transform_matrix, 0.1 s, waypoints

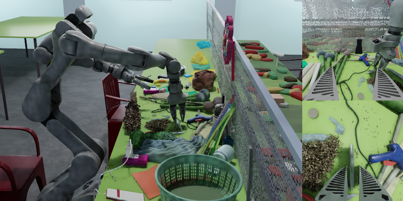R 520 82 33, 12 7 -99, 96 25 14, 33. L 341 246 190, 93 -3 -36, -3 -100 -1, 119. Camera 546 -1769 827, -9 93 -34, 100 10 0
right matrix: -0.262 0.957 0.123 0.520 0.964 0.255 0.071 0.082 0.037 0.137 -0.990 0.033; gripper: 0.033
left matrix: 0.358 -0.033 0.933 0.341 -0.018 -0.999 -0.028 0.246 0.933 -0.007 -0.359 0.190; gripper: 0.119

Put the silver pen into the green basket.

right matrix: -0.278 0.953 0.122 0.519 0.960 0.272 0.069 0.082 0.032 0.137 -0.990 0.026
